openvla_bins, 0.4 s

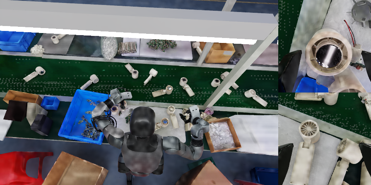R 307 129 1026, -28 -35 89, 94 -29 18, 82. L -121 83 1165, 20 46 87, 27 82 -50, 74. Camera 1108, 2 -50 -87

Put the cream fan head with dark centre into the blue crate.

128 128 128 128 128 128 255 127 127 129 130 126 127 45
